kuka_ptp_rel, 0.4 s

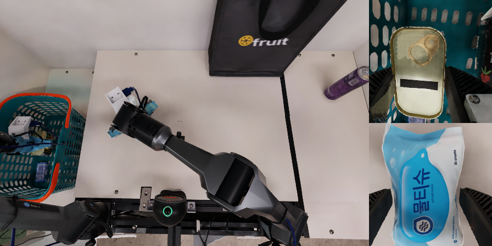R joints 58 133 -120 -9 62 25, 314 172 215, 30 22 -93, 62 -79 1, 83. L joints 50 116 -59 -1 23 49, 238 588 83, 15 19 -97, 7 -98 -18, 55. Camera 118 -10 844, 28 2 -96, 1 -100 -1

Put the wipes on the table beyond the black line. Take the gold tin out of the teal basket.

R: PTP_REL {A1 0.04, A2 0.08, A3 -0.31, A4 0.01, A5 0.24, A6 -0.01}
R: GRIP(41.8)
L: PTP_REL {A1 -0.02, A2 0.05, A3 -0.14, A4 0.08, A5 0.21, A6 -0.04}
L: GRIP(14.6)
